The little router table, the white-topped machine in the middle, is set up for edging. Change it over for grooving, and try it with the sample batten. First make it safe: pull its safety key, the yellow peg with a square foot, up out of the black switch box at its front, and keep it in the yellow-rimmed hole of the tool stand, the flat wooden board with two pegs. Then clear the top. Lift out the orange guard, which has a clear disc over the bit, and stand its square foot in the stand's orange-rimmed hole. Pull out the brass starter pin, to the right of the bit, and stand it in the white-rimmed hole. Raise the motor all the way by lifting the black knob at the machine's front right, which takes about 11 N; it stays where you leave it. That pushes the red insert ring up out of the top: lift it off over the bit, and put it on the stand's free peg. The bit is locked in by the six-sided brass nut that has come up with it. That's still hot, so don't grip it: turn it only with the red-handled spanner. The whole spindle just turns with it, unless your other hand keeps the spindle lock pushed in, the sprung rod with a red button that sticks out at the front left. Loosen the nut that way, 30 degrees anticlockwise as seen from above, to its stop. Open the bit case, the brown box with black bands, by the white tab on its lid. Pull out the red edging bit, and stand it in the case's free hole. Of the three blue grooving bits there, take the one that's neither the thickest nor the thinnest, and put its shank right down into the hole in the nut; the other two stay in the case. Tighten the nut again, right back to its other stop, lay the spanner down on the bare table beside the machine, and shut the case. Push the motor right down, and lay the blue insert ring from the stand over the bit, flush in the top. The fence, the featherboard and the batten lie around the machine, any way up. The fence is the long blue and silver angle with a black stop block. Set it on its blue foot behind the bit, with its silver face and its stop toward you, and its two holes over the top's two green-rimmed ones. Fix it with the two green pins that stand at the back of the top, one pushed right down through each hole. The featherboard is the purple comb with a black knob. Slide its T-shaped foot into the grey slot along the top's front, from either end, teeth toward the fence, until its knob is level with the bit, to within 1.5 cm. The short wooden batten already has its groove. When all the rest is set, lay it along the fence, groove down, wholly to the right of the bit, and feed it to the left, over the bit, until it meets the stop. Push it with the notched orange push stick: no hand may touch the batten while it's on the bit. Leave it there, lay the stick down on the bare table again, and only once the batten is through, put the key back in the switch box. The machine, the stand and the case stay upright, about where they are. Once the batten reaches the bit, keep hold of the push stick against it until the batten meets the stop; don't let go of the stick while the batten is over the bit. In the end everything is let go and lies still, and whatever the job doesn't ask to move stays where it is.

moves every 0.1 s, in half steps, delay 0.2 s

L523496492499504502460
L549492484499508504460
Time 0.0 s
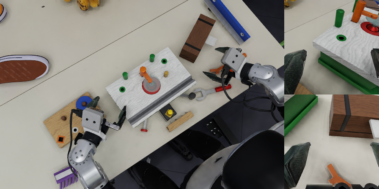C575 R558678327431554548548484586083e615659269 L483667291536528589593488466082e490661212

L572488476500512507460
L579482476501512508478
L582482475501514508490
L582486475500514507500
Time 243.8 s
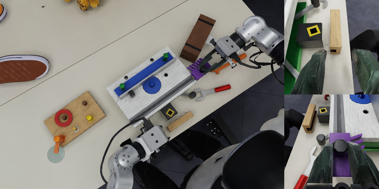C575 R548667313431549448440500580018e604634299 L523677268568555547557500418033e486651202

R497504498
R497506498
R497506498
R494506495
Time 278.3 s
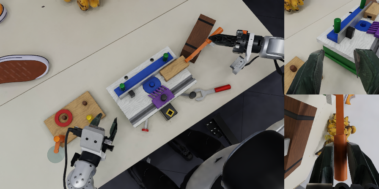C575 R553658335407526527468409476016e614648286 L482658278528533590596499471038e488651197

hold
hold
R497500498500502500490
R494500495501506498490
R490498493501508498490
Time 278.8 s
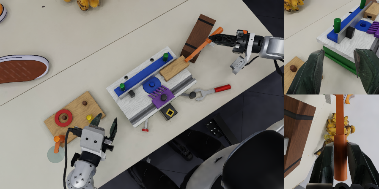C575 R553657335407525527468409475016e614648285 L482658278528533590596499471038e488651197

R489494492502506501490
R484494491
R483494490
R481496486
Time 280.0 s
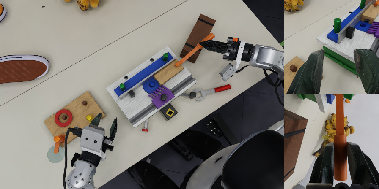C575 R545657330409525532466409475016e614653282 L482658278528533590596499471038e488651197

R478502482
R475500480
R474500478
R472500477
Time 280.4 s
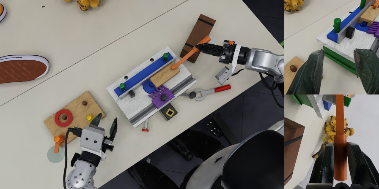C575 R542657328409526532466409475016e613655281 L482658278528533590596499471038e488651197

R472502477
R472502477
R472504477
R472504477
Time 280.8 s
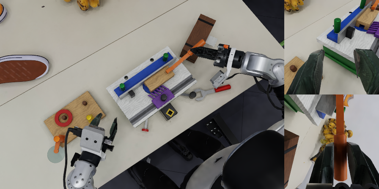C575 R538657325409525532467409476016e612657281 L482658278528533590596499471038e488651197

R472504477
R480504483
R483504485
R483504485
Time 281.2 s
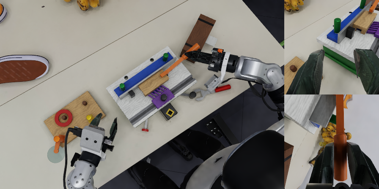C575 R534657322408525532467409476016e610659280 L482658278528533590596499471038e488651197

R480504483
R485504487
R487504488
R488504489
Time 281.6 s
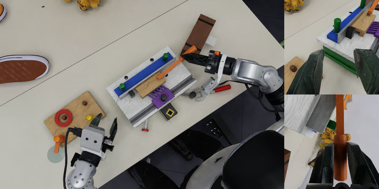C575 R532657320409525532467409476016e609660280 L482658278528533590596499471038e488651197

R485502487
R485504487
R488504489
R491504491
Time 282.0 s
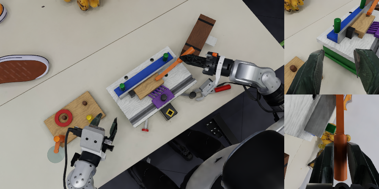C575 R530657319409525532466409476016e608661280 L482658278528533590596499471038e488651197

R493504493
R493502493
R493502493
R493502493
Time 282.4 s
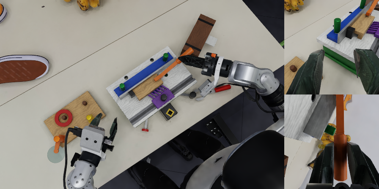C575 R530657319409525532466409476016e607661280 L482658278528533590596499471038e488651197

R495502494
R496502495
R499502494
R499502494
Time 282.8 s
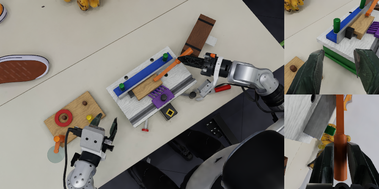C575 R529657318409525532466409476016e607661280 L482658278528533590596499471038e489651197

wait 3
R500496500 L491510499498484499500
R503492502 L484520495497468500500
R505490504 L479528492497458500500
R505486506 L480524493498458499500
R529474521496504502490 L477524494498458499500
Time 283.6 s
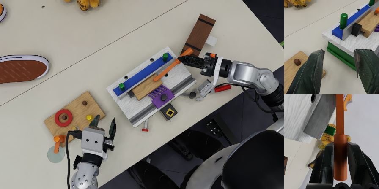C575 R529657318409526532466409476016e607661281 L480661278516534592599500483038e490653196

R551464535490506503490 L479526492498458499500
R547472534492508501490 L487520493497472500500
R548480530482516502490 L490520493498472499500
R553490526470522501490 L486524492497466500500
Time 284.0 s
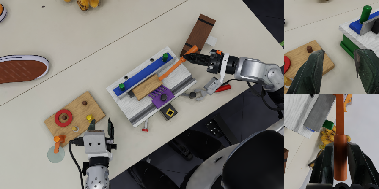C575 R534654319408527529465409477016e610658281 L476665277492535593600500508038e495658195

R563494526461528499490 L484532491497460498500
R561492525461528499490 L484536491494458498500
R561494522461528499490 L484538491494458498500
R561496522461528499490 L485536489494458501500
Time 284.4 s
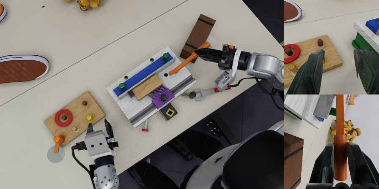C575 R542654322412534533463407498016e615654279 L472668276472535590595499530038e500662196

R559500521461528499490 L484532491496458502500
R558502522462528497490 L486532492494460501500
R556510518461528496490 L491520496496474502500
R556514518460528498490 L501510498496490502500
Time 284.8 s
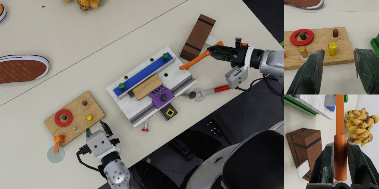C575 R551654324418544536463411525016e618652276 L468674274449537578584499555038e506668199

R555520520458530497490 L504506501
R553522519459530495490 L508506503
R552528518459528495490 L509504504
R552530518459530495490 L509504504
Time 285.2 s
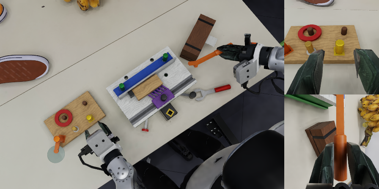C575 R559658325424555535466421550016e620649275 L466675274442537573578501562038e508670202

R552534518458530497490 L508504503
R550536516459530495490 L504502501
R548538515459528495490
R548542512459528495490
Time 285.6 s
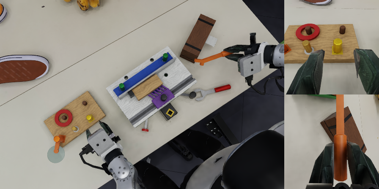C575 R566663327430565531473436572016e621648274 L467676274443538573579501561038e508670202

R546544511456528496490
R546544511458528497490 Le493494493
R546542511457528494490 Le491494491
R546544511457530494490
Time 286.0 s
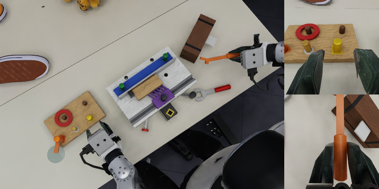C575 R572671328436573523483456588016e621646276 L467676274443538573579501561038e508670201

R545542510457530494490 L502504501
R546542508459528495490
R534528507471520496490
R531524508475518497490
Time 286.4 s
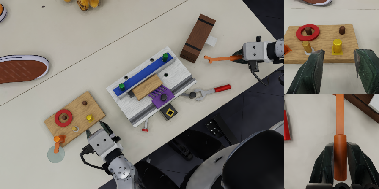C575 R578679329440579514495479598016e620645278 L467675274443537573579501561038e507669201

R528522506478516496490e499482514
R530522507478518496490e498480516
R524518508482516497490
R517510507490512500490
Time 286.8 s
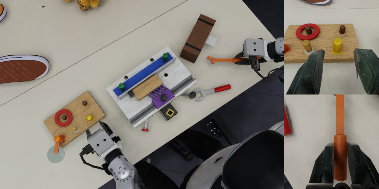C575 R583684329443582505504496600016e619644281 L467676274443538573579501561038e507669201

R514506508496508499490
R511508508498506499490
R510510507
R511512508e499492504
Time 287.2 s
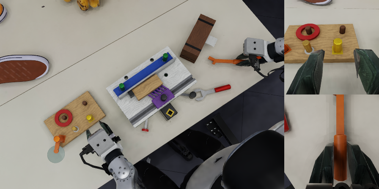C575 R584687329443582503507501600016e619644282 L467676274443538573579501561038e507669201

R514512508500504497490e501490506
R510506507 Le492494494
R510500507 Le492494494
R511496508500506497490
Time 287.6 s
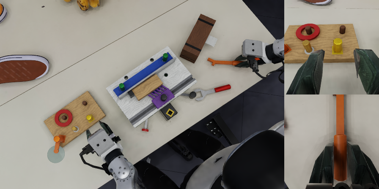C575 R584690329443582503507501600016e618644283 L467676274443538573579501561038e507669201

R513496507500506497490
R511496508500506497490
R511496508500506497490
R510496507
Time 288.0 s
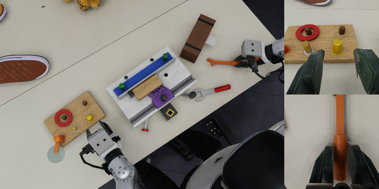C575 R584690329443582503506501600016e618644283 L467675274443538573579501561038e506668200

R506496505
R503496502
hold
hold
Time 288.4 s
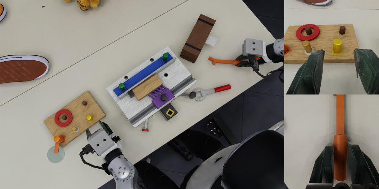C575 R585690330444583504509502600016e618643283 L467675274443538573579501561038e506668200

hold
hold
hold
hold
hold
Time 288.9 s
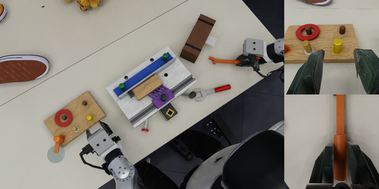C575 R585689330444583504509501600016e618643283 L467676274443538573579501561038e506668200

R500500500500500500519 L489514515
R500500500500500500519 L479530529503500500500
R500500500500500500515 L470540542
L466542544504498501500
R503478500 L478528531
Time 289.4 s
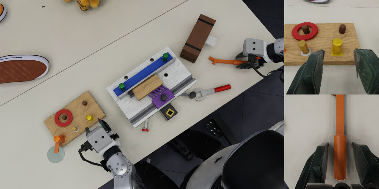C575 R585689330444583504509501600032e618643283 L465679277443538573579500561038e505669202

R503456500 L489514512
R503436502 L498498506
R502436501 L499494504
R502444501e507458500 L499494504
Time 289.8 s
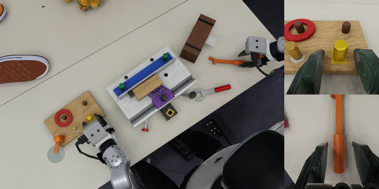C575 R586685330445583504509501600033e619640283 L462684281443538573578498562038e504669206

R502456501e506462499 L499494504
R500462503 L499494504
R500470503 L500496503
R503474502
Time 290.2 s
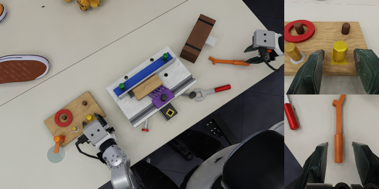C575 R587676330445583504509502600033e621633283 L462684281443537573578499562038e504670206

R504480501
R504482501
R504482501e501478498
R504482501e501476498
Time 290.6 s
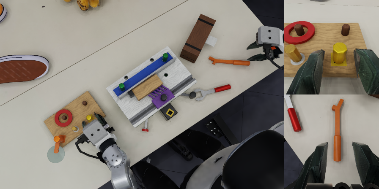C575 R587672330444583504509501600033e621631283 L462684282443537573578499562038e504670206

R503484502
R501490506
R502496504
R502498504
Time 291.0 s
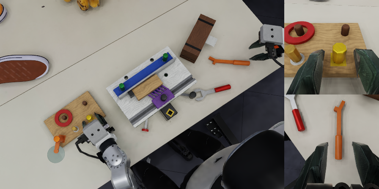C575 R587669330444583503508502600033e621628283 L462683282443537573578499562038e504670206

R503500502
R503500502
R503500502
hold
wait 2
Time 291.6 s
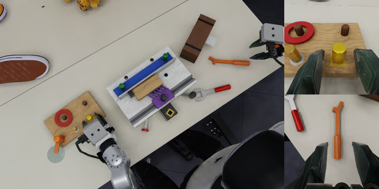C575 R588669330444583504509501600033e621628283 L462683282443537573578499562038e504670206

hold
L500500500500500500462
L500500500498500499462
L500500500500500500477
L498500499500500500486
